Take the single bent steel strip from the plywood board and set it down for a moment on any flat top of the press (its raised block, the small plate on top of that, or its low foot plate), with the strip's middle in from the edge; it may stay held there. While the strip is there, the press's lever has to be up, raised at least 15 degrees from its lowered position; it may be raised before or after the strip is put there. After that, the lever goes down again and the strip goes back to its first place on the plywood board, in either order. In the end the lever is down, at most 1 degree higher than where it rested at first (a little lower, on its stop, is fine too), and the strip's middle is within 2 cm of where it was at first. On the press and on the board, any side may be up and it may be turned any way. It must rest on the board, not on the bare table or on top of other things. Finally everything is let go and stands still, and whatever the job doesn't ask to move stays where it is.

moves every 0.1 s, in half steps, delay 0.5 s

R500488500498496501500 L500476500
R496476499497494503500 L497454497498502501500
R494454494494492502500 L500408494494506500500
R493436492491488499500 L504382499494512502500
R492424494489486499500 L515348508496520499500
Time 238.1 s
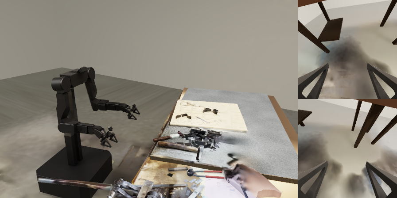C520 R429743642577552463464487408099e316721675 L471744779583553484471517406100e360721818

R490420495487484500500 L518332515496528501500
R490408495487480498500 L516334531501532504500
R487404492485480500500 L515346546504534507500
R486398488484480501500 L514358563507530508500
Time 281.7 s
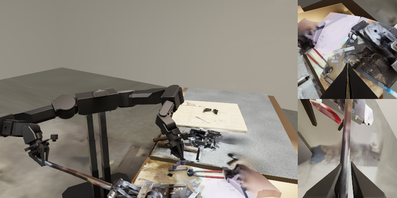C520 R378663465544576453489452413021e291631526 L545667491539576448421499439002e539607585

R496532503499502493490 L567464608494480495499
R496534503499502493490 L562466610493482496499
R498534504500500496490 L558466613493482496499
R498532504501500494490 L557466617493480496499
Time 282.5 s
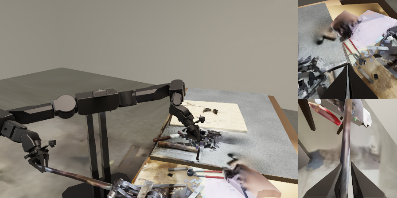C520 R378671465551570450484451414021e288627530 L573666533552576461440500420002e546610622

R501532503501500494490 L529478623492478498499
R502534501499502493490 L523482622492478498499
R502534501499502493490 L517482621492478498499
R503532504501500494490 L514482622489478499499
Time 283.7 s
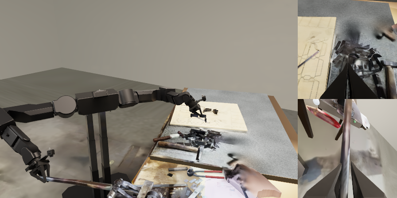C520 R378685465562558447476450417021e289626529 L590664613565576492485502401002e524639679

R508524497 L460494623494476495499e406496554
R507522499502500496490 L453498626500476496499
R507520499 L448520615495476496499
R507518499 L448536606496476494499
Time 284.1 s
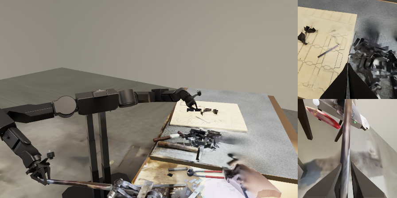C520 R378688464564555446474450418021e290627528 L586663639565576502502501400002e508646692

R507516499 L456564576495484496499e418538518
R507516499 L466588546495490497499e437548507
R507516499 L480592513
R505514498 L494584495494498499499
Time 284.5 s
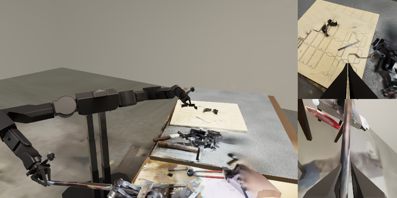C520 R379690464565553446473449418021e290627527 L578666665564576513519501402002e491647701

R503508499 L503564490495500497499
R502502501504500502490 L503552495493498496499
R500496500 L504538502493496496499
R498492499505500504490 L503532499494496499499
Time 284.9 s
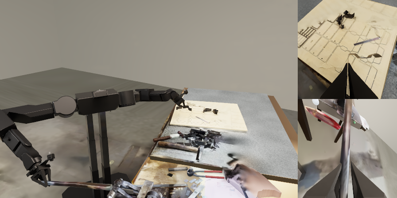C520 R379690464565553445473449418021e290628527 L571680678563575520528502404002e478652704

R498492499 L505522498495496497499
R500490500 L506518496495498497499
R502490501 L505516498493498496499
R503492499 L504514500493496496499
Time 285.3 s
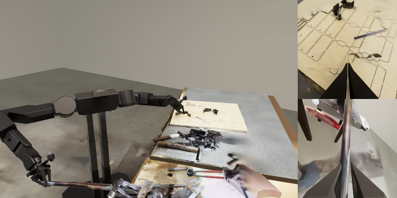C520 R379691464564554446473450418021e290628527 L571690676564575519526502404002e476658703

R503492499 L503514499493496496499
R503490499 L506510496495498497499
R502492501 L505508498495496497499
R504494502 L506506496495496497499
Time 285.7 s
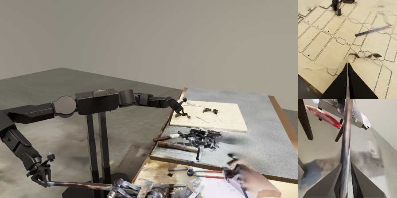C520 R379691464564556447474451417021e290628527 L571693676564575519526502404002e475660703

R504494502 L507504495495498497499
R504494502 L507504495495498497499
R504494502 L504502497
R502494501 L503502499
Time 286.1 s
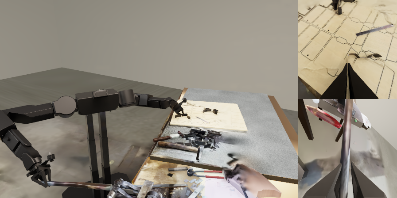C520 R379691464563556447474451417021e290628527 L570694677563575519527502404002e475661703

R502496501
R500496500
R501496498
hold
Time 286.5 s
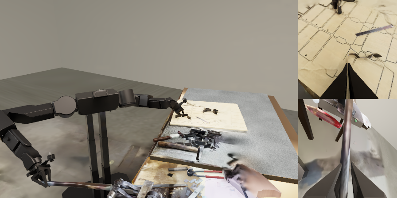C520 R379691464563557447474451417021e290628527 L571694676564575518527500404002e475662702

hold
hold
hold
hold
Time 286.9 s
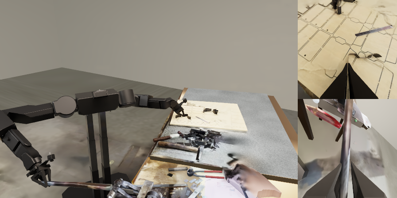C520 R379691464563557447474451417021e290628527 L571694676564575518528500404002e475663702

hold
hold
R500498500498500499537 L500500500500500500514
R500498500498500499537 L498500499500500500509
R498500499498502499531 L500500500500500500506
R498502499500502500511
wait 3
R497488510 L501482498
R495474520 L501464498
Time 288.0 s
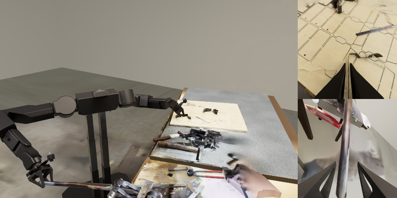C520 R378690464563556447474451417056e290628527 L571695676564575518528500404011e475663702

R496448536 L502434496502502496514
R500430545 L500416496502504496514
R503422544 L501410485503506495528
R503428539 L498416481503506495521
R506446534 L493436479504506497519
R506454528 L494446481504506497509
